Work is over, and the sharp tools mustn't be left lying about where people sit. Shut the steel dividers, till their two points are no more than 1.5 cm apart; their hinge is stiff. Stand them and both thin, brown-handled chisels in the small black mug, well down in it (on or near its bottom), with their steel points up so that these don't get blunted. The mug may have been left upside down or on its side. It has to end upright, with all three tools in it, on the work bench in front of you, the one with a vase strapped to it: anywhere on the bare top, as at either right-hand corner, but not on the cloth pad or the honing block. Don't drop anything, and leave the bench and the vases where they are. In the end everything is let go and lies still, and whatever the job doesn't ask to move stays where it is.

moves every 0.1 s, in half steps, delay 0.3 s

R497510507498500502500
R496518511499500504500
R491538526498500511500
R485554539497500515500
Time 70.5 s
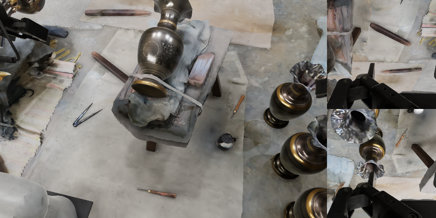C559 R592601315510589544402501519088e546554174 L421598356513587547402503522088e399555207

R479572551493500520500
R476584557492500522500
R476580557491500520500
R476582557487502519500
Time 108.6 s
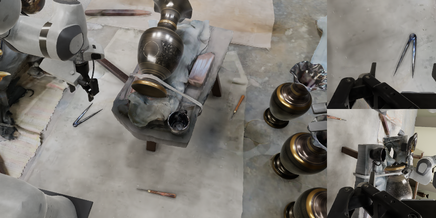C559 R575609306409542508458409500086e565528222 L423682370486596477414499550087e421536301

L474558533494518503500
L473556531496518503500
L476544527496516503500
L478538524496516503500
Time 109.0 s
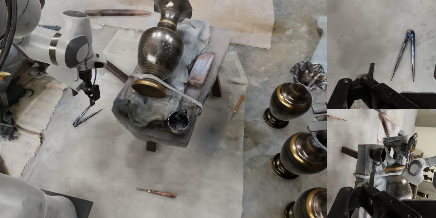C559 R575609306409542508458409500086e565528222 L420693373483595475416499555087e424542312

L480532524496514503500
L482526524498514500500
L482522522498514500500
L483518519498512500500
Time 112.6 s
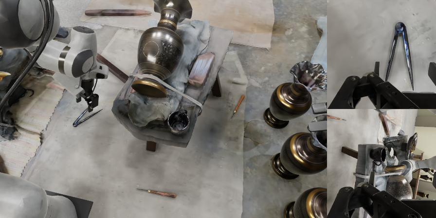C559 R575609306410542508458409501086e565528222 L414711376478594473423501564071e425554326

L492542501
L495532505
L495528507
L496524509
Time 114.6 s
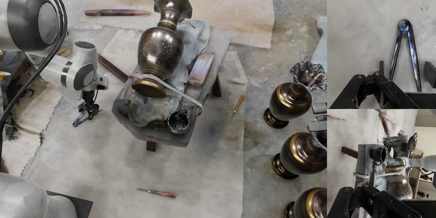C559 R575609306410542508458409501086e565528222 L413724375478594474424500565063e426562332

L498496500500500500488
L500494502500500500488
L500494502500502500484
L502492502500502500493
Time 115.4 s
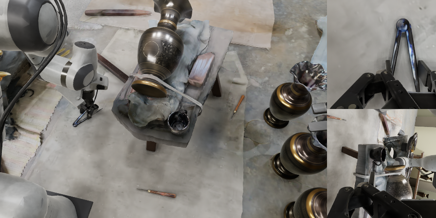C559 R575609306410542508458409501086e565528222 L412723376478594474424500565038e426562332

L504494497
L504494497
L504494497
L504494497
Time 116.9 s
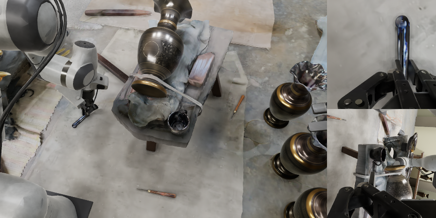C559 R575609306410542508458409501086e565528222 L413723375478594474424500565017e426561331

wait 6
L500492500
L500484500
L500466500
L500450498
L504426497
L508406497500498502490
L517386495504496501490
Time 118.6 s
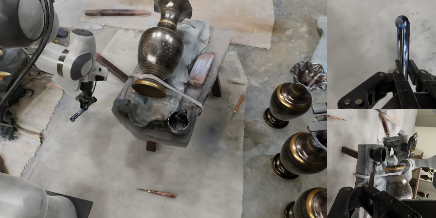C559 R575609306410542508458409501086e565528222 L415706377478595476424499565017e425550322

L548348483517486503490
L544348476521484504490
L539350470525484504490
L536350463527482503490
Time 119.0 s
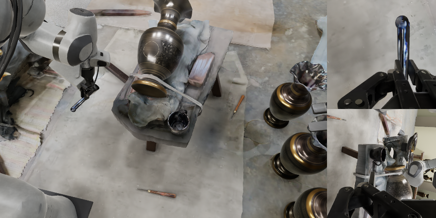C559 R575609306410542508458409501086e565528222 L424682377478596482420493560017e423538304

L535350457529482503490
L534348451533480502490
L533348449535480504490
L532350443539480501490
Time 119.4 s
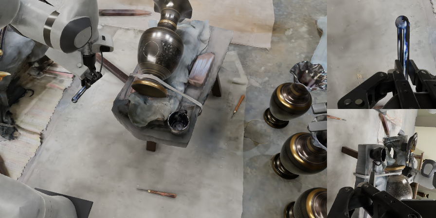C559 R575609306410542508458409501086e565528222 L430664374478597491416486553017e419531286

L532350441541480501490
L529352438545480500490
L527354436547480500490
L528360434548480497490
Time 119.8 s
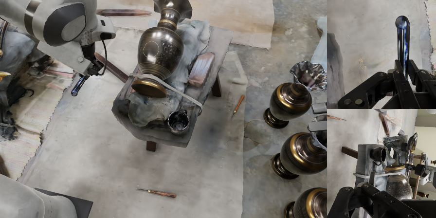C559 R575609306410542508458409501086e565528222 L437639366478597507411477540017e411529259

L532368431548480495490
L542386427550482493490
L551404425551482491490
L562434426547484489490
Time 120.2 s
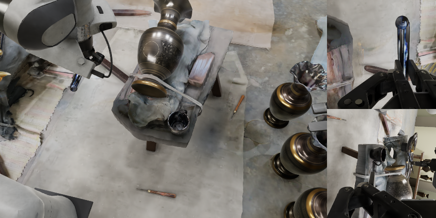C559 R575609306410542508458409501086e565528222 L443619356478594526408471526017e403535236

L566458429545486488490
L562476438536488485490
L567488443536490483490
L575494445535490481490
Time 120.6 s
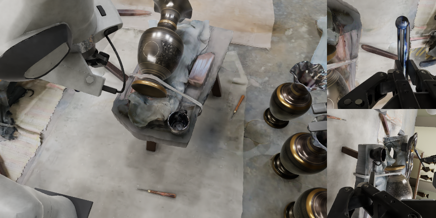C559 R575609306410542508458409501086e565528222 L451610345478586545406469513017e396545219

L582498446535492481490
L588500445537494479490
L590502447536494477490
L588502449534496477490
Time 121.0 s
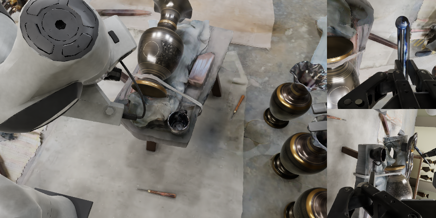C559 R575609306410542508458409501086e565528222 L459610337480580556404472504017e393553211

L593504450534498475490
L597506452532500474490
L595508454530500474490
L598512456529502472490
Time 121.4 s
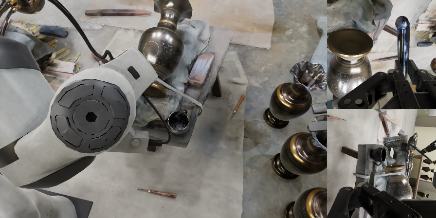C559 R575609306410542508458409501086e565528222 L470611329484571569402480497017e390559206

L602516457529502470490
L598516458527504471490
L600518459529504470490
L603518463529504470490
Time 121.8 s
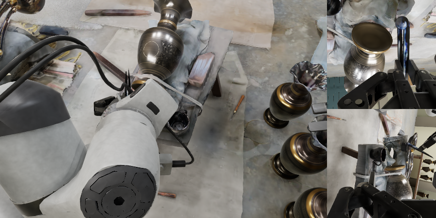C559 R575609306410542508458409501086e565528222 L483614322491559580400493494017e391565202

L591514473524502475490e551526468
L587512486522502476490
L591512496520502476490
L577508498515504481490
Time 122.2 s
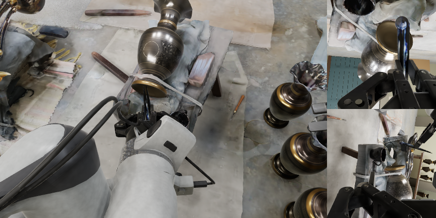C559 R575609306410542508458409501086e565528222 L492617318498549587400505495017e394568198

L567508512512504486490
L559506520508504488490
L552504519504504489490
L546504520502504491490
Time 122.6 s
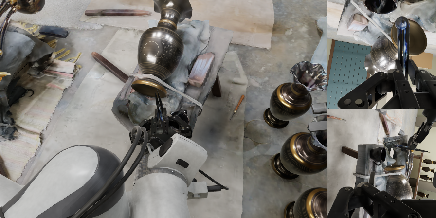C559 R575609306410542508458409501086e565528222 L500620319501540592401513495017e403572194

L544502516501504494490
L541504513501506496490
L540504509501506496490
L540504507499506496490
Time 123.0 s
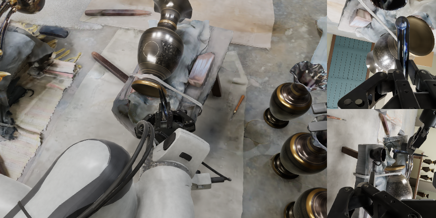C559 R575609306410542508458409501086e565528222 L501620324501539592401515495017e408573193

L538504507499506496490
L538504509499506496490
L538506507500506498490
L537506501500508498490
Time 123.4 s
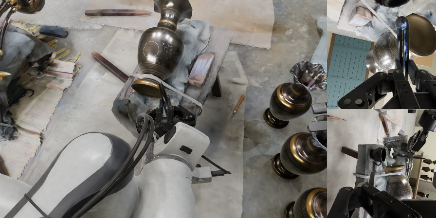C559 R575609306410542508458409501086e565528222 L501620326501538592401516495017e412573193

L536506497500508498490
L537506493498508498490
L535506492498508498490
L535506492498508498490
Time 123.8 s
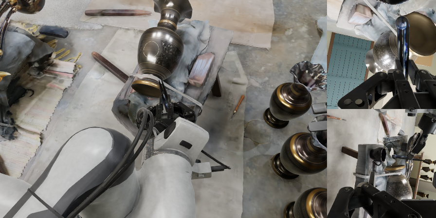C559 R575609306410542508458409501086e565528222 L501620328501538593402517495017e414574193

L535506492498508498490
L531508492
L524508496
L516506497
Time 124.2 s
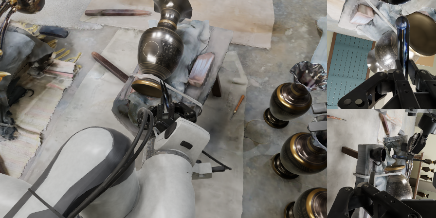C559 R575609306410542508458409501086e565528222 L503620328503537593402517497017e414573193

L508504499
L504502499
hold
hold
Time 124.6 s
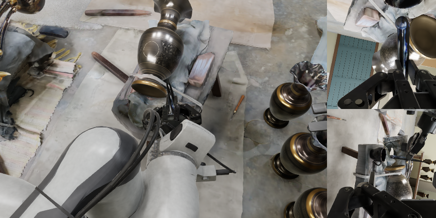C559 R575609306410542508458409501086e565528222 L506621327505538592401517498017e416572193

hold
hold
hold
hold
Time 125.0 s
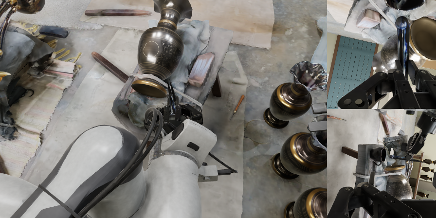C559 R575609306410542508458409501086e565528222 L506621327505539592402517498017e416572194

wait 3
L496506501
L496514503
L495532505
L494550509
L494562511
L494562513
L496552511
L498544509
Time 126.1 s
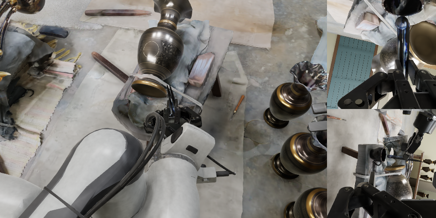C559 R575609306410542508458409501086e565528222 L505627328505538592401517498017e419573193

L499540504
L500536502
L500530502
L500526502
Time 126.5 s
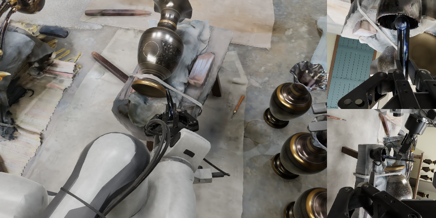C559 R575609306410542508458409501086e565528222 L505633329504537593401517498017e422574193

L502526500
L502528500
L502526500
L502524500
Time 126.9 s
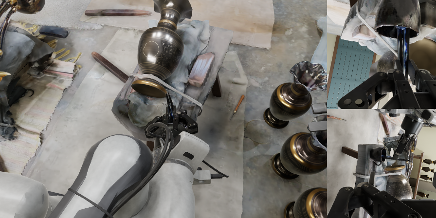C559 R575609306410542508458409501086e565528222 L505635329505537593401517498017e424575193

L502518500
L502514500
L502512500
L502512500
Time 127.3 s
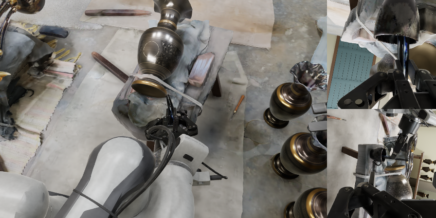C559 R575609306410542508458409501086e565528222 L505637329505537593401516499017e425576192

L502510500
L502506500
hold
hold
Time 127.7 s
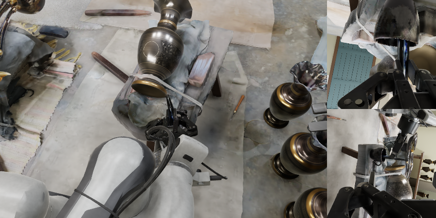C559 R575609306410542508458409501086e565528222 L505638329505538592402517498017e426576193

hold
hold
hold
L500500500500500502515
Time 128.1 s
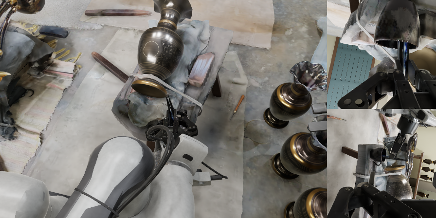C559 R575609306410542508458409501086e565528222 L506639329505539592402518498017e426575193

L500500500500500502515
L498500500500500502515
L498498500500500502507
L498498500
hold
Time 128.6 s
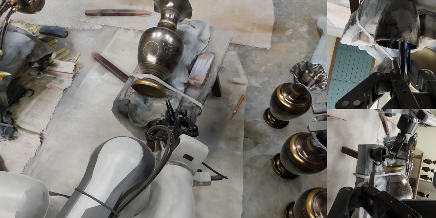C559 R575609306410542508458409501086e565528222 L506639329505539592402518498032e426575193

hold
hold
hold
hold
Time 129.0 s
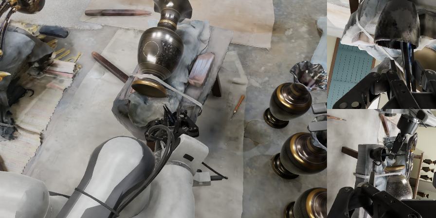C559 R575609306410542508458409501086e565528222 L506639329505539592401517498032e425575193

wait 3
L499494494
L498488488
L499476472
L498466458
L498456435
L496452421498504500500
L496458409495508505500
L496466403492512510500
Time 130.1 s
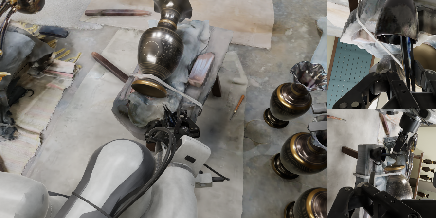C559 R575609306410542508458409501086e565528222 L506635326503539592401517497032e420574193

L496486399484516515500
L496506399479518520500
L497528405474524525500
L497544409469526528500
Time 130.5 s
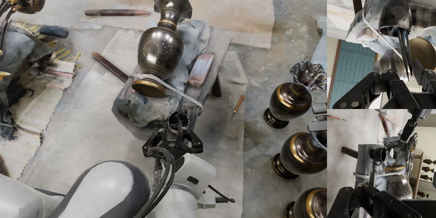C559 R575609306410542508458409501086e565528222 L506629312506541591401513501032e405572195

L495550418467530530500
L492554424465532533500
L490552435466534535504
L487552441468536534500
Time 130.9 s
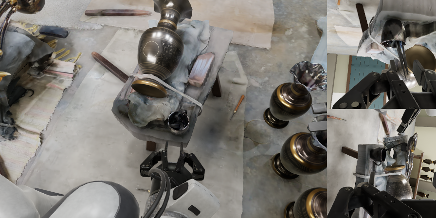C559 R575609306410542508458409501086e565528222 L506632298512552585401501513032e393564201

L485550450467538532500
L485548454467538530500
L486548460469540530500
L491548463469542528500
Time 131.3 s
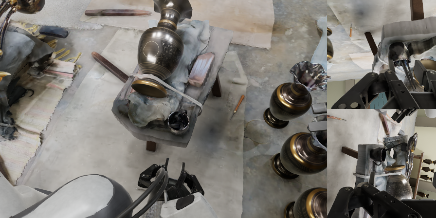C559 R575609306410542508458409501086e565528222 L506638289515566573406488531036e389554212

L492548469470544526500
L493548473470544526500
L492548477470544526500
L492550479470544526500
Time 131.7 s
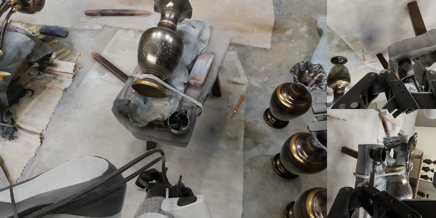C559 R575609306410542508458409501086e565528222 L504642285517578560416479550036e387546223

L490552481470544524500
L491554483470546524500
L491560485471546522505
L490566488471546522505
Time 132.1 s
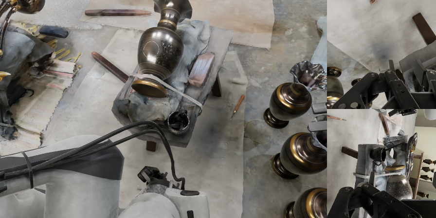C559 R575609306410542508458409501086e565528222 L503648283516588545432477569036e389539233

L490578492473546519505
L489586494473548519500
L487598496473548517500
L486606499475548517500
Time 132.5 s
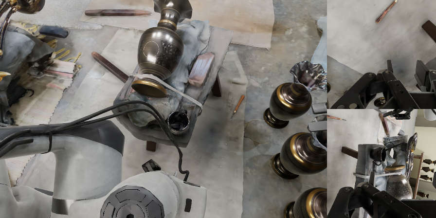C559 R575609306410542508458409501086e565528222 L502655283513595529452481585041e395533244

L489582496482534511500
L487584498484530511500
L488586500485532509500
L490578500487530506500
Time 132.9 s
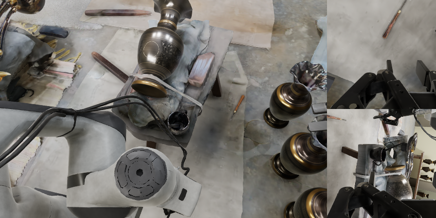C559 R575609306410542508458409501086e565528222 L499667285509598515473488596042e407529255

L487588505489528504500
L483594505491528504500
L481596508491528504500
L477602510492528503500
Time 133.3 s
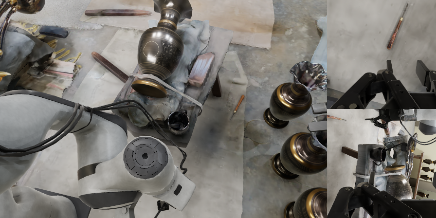C559 R575609306410542508458409501086e565528222 L497678286507599508487493599042e420528263

L478600512494526503500
L480592512496522503500
L487570508496518503500
L491560504498516500500
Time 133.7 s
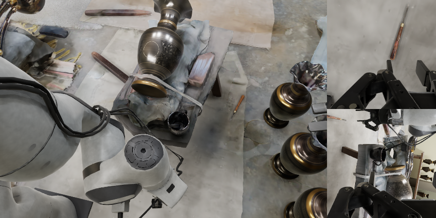C559 R575609306410542508458409501086e565528222 L494691288506600503499497600042e435530272

L494550501498516498500
L492544503498516498500
L492538501498514500500
L494532501500512500500
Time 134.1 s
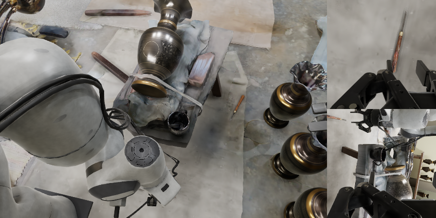C559 R575609306410542508458409501086e565528222 L492700290506600501506499600042e446535279

L496524501500510498500
L496522499500510498505
L495520495500510498505
L493522495500510498500
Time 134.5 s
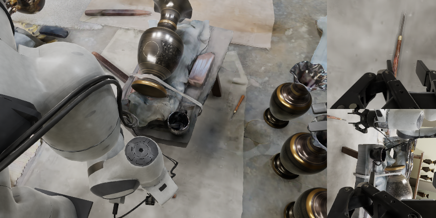C559 R575609306410542508458409501086e565528222 L491704292505600500509499600042e452538282

L493520495500510500500
L495516493498508500500
L499510492500508498500
L501506492500506498500
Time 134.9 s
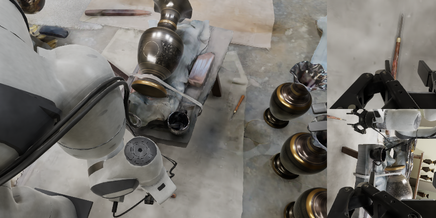C559 R575609306410542508458409501086e565528222 L490707293505600500512499599047e455540284

L499504492
L496502491
L496502491
L497502492
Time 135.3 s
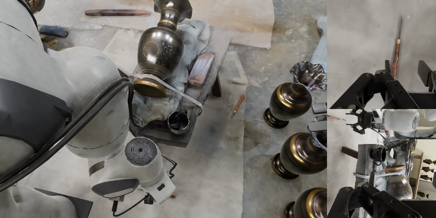C559 R575609306410542508458409501086e565528222 L491708293505600500512500599047e456541285

L495500493
L495500493
L497498492
L497498494
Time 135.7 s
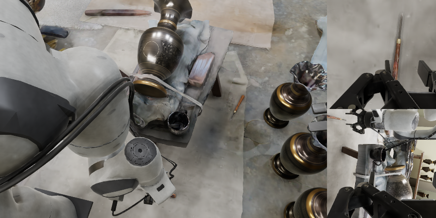C559 R575609306410542508458409501086e565528222 L490708292506600500515500599047e457542285

L499498496
hold
hold
hold
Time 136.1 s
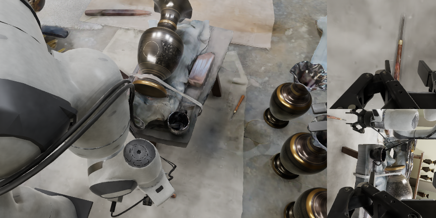C559 R575609306410542508458409501086e565528222 L490708291506600500515500599047e457542285

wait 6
L500510502500502500494
L500522502500504500494
L500540502500506500485
L500556502500508500490
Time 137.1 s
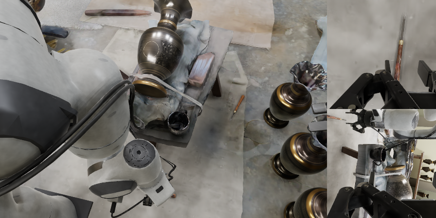C559 R575609306410542508458409501086e565528222 L490708291506600500514500599045e458542285

L502564502498508502492
L505562503498508502500
L505556507500508502500
L505548507500508502500
